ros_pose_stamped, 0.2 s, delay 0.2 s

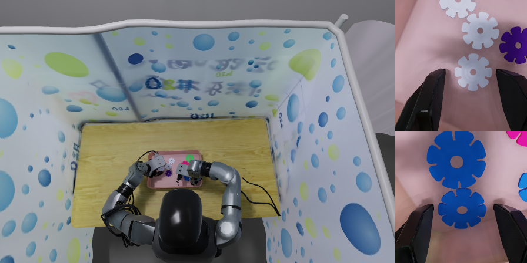R 231 -26 14, 0 0 -100, 95 -30 0, 50. L 269 151 14, 23 -44 -87, -89 -46 0, 42. Camera 44 -23 1134, 36 0 -93, 4 -100 2
right_pose: {position: {x: 0.2309, y: -0.0257, z: 0.0144}, orientation: {x: -0.806, y: -0.591, z: 0.000, w: 0.000}}
right_gripper: {position: 0.0502}
left_pose: {position: {x: 0.2685, y: 0.1512, z: 0.0138}, orientation: {x: 0.826, y: -0.501, z: 0.220, w: 0.134}}
left_gripper: {position: 0.0423}

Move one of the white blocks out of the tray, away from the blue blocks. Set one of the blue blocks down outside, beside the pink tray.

right_pose: {position: {x: 0.2255, y: -0.0303, z: 0.0071}, orientation: {x: -0.806, y: -0.592, z: 0.004, w: 0.002}}
right_gripper: {position: 0.0328}
left_pose: {position: {x: 0.2622, y: 0.1512, z: 0.0069}, orientation: {x: 0.826, y: -0.502, z: 0.218, w: 0.138}}
left_gripper: {position: 0.0229}
